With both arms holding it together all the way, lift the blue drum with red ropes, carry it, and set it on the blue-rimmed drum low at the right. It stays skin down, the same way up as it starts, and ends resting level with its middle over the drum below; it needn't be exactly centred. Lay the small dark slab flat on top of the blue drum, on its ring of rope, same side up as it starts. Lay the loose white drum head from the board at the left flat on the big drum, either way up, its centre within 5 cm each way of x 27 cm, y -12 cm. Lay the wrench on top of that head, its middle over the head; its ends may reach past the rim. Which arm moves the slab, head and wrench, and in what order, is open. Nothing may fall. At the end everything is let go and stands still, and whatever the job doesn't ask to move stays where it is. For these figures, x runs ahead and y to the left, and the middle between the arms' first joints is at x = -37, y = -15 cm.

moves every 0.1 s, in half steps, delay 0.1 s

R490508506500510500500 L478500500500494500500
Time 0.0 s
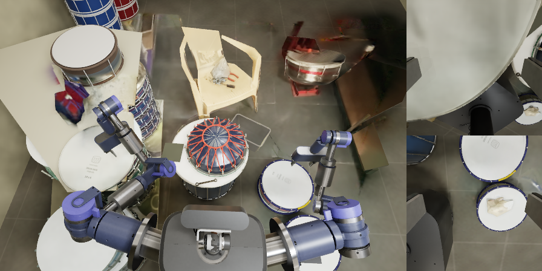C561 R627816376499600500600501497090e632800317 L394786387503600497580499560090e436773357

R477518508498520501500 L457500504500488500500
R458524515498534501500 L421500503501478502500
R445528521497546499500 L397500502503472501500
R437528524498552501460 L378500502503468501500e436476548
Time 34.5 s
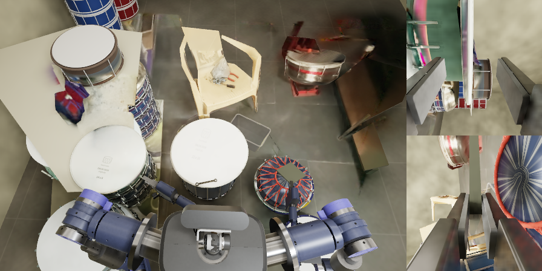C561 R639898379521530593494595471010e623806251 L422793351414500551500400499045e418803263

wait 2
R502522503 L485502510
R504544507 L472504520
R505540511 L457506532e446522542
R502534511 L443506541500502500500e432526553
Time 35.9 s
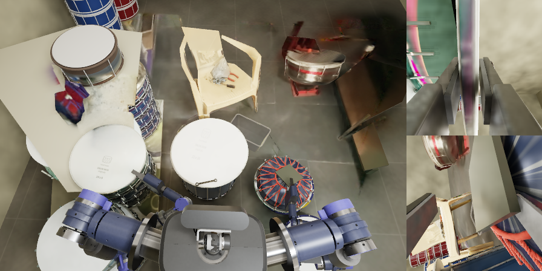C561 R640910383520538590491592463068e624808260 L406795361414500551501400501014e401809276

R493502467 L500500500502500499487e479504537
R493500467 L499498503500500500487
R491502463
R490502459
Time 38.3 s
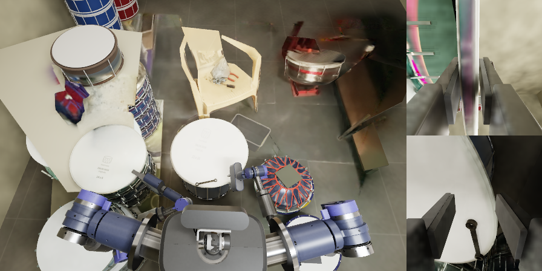C561 R531877378476595519506521402036e583806282 L406796361414500551501400501014e395810289

R383466510472490501500
R390472510472492501500e457454622
R419490507479494501500e482466599
R452508507486496500500
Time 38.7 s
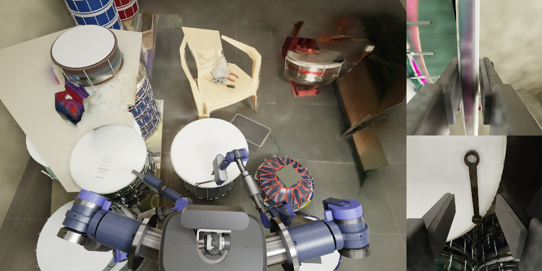C561 R507872379474597498512501401036e571798304 L406796361414500551501400501014e395810289

R478508502493498500500
R493498504
hold
hold
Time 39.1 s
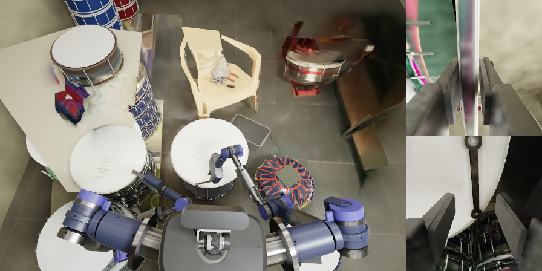C561 R504873379475597492513496401036e569795312 L406796361414500551501400501014e395810289

hold
R492514498500496500500
R483528496497492499500
R481542496497494499500
R482550497500496500500e506494525
R487544494e513498520
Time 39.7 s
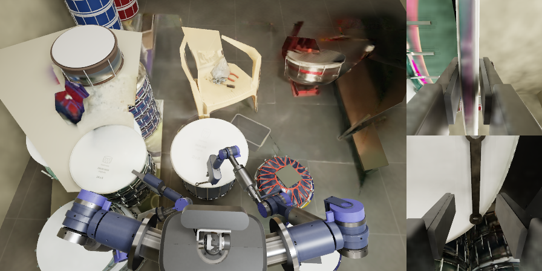C561 R500880379475596490517495402036e568793314 L406796361414500551501400501014e395810289

R494532499
R494522499
R494518499
R497510499500500500465
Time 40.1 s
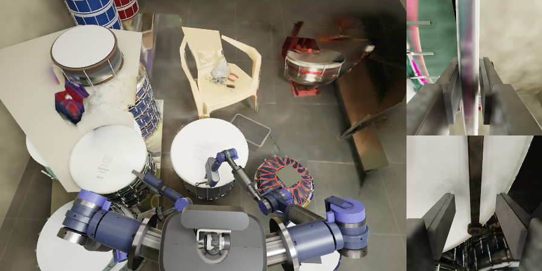C561 R498887378475596490518495402036e569793317 L406796361414500551501400501014e395810289

R500502500500500500465
R500500500500500500483
R500500500500500500486
R500500500500500500486
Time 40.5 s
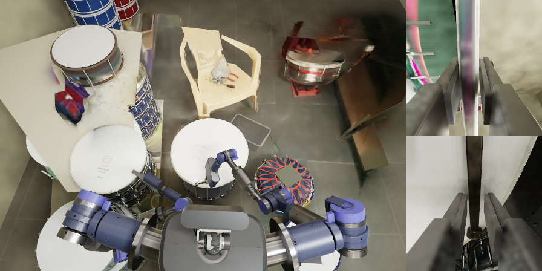C561 R498888378475596490517494402015e569793317 L406796361414500551501400501014e395810289

R500500500500500500486
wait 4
R500490500 L500490500
R500478500 L499478498
R510462501500502500490 L503472498502504503490
R519450497500506500490 L508470497503506505490
R559458496502522499490 L524476501502516515490
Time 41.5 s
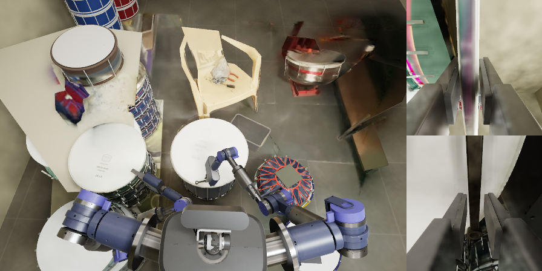C561 R498882378475596491517495402015e569793316 L406792361415499552501400500014e395810289

R597470495502534499490e574554446 L539480506502524522490
R618486491501540497490e587554440 L560482519500532522490
R623492493502542496490 L575482533496538519490e489498476
R625494492503544498490 L587490544491540515490e497500473
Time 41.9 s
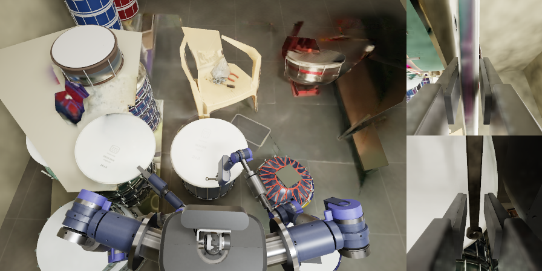C561 R518874378474597499491497400015e583803304 L417786364428487568515401497014e392810288

R628496492503544498490 L592498548486540511490
R621496492502540496490 L596506555485542507490
R612496493501538497490 L595514556485542502490
R584498494502530499490 L590526556483542499490e495500484
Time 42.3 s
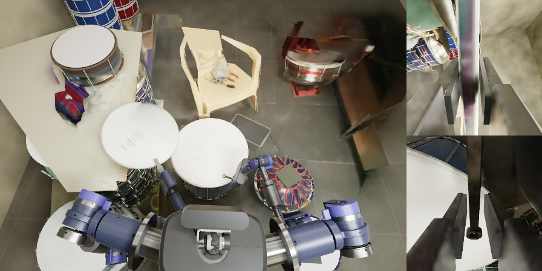C561 R543873377477597509460499408015e594809290 L437787375453491588522403502014e390809287

R559498496502520499490 L589534555482540497490e495500477
R528500496500510500490 L583552549481538496490
R508502497 L583558549481540493490
L576570544482540490490e470498505
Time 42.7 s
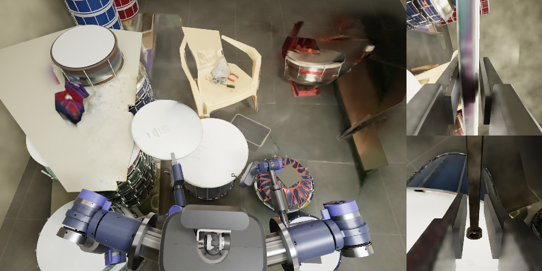C561 R554872376479597512449500414015e598810285 L455794384479503598522403507014e389809286

L571578540482538490490e469498500
L561588532484534489490
L556594528484532486490
L547600522485530488490
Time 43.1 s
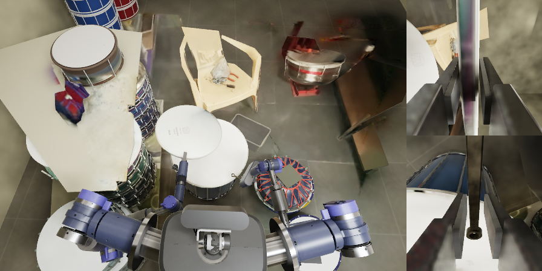C561 R554872376479597512449500414015e598810285 L472813393511517598515402516014e381809290

L541602519488528489490e468494502
L535606514490526488490e477496491
L529608508491522486490
L521610503494518490490
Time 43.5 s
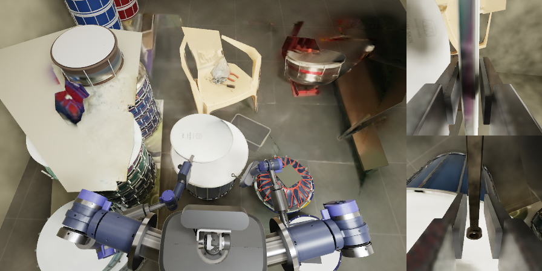C561 R554872376479597512449500414015e598810285 L480835397532523592508403522014e375808293

L516610499496516490490
L513598499501510490490e526506486
L511588498503504493490e543510482
L506568494506496498490
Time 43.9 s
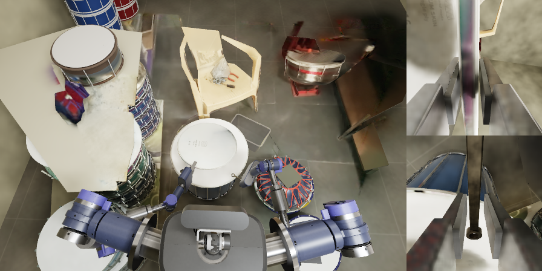C561 R554872376479597512449500414015e598810285 L483856398542523588504403523014e375808294

L503546498507492500490
L502524499504496500490
hold
hold
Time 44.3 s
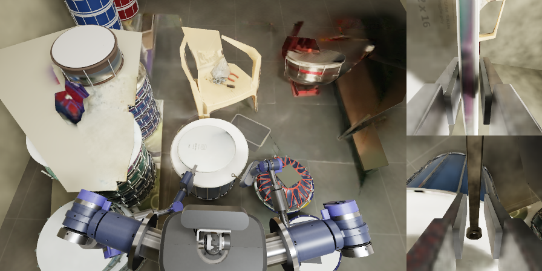C561 R554872376479597512449500414015e598810285 L483867397540519590501402521014e383809293

hold
hold
L500520500
L498540501
L500542500
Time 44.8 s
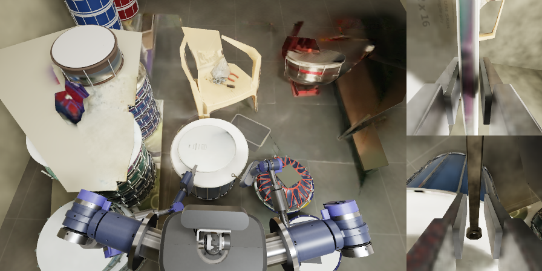C561 R554872376479597512449500414015e598810285 L483869397540519590500402520014e384809294

L503536501499500503490
L501530502
L500522500
L500510500500500500533e513502494
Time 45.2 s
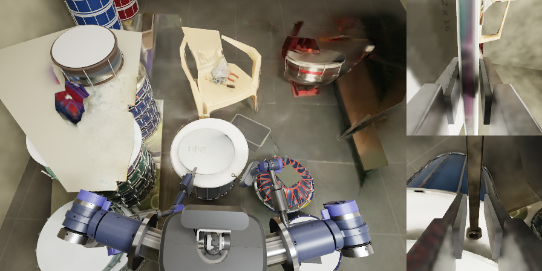C561 R554872376479597512449500414015e598810285 L482877397539520590502402521014e388809296

L502502499500500500533e508502490
L502500499500500500520
hold
hold
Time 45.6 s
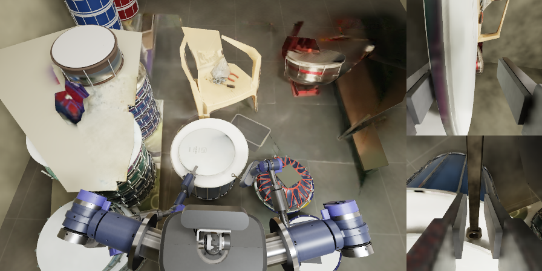C561 R554872376479597512449500414015e598810285 L484877397540519590502402520046e389809296

hold
L501512502490500504500
L502522503479500508500
L503524505475502509500
L503524505472502508500
